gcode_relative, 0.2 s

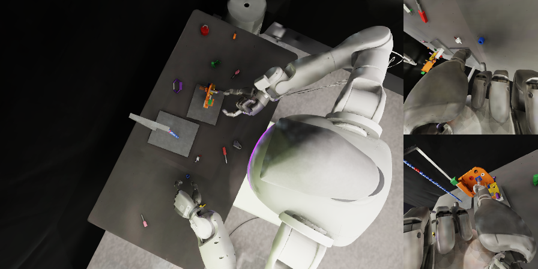R 353 -136 195, 93 36 4, 36 -93 9, 59, tips -60 -52 203, -58 -121 203, -29 -70 100, -9 -76 95, 8 -85 85. L 351 252 76, 20 -46 -87, 91 41 0, 38, tips -49 73 196, -46 120 195, -23 78 97, -4 79 90, 17 85 83. Camera 347 107 1089, 4 -9 -100, -90 -44 0

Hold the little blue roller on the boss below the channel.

T1 G91 G1 X0.0 Y0.0 Z0.0 A0.0 B0.0 C0.0 S60.9
T2 G91 G1 X0.9 Y-1.5 Z-2.5 A0.0 B0.0 C0.0 S50.8
T2 M100 (thumb) -2.0 -4.3 1.0
T2 M100 (index) -2.1 5.3 1.1
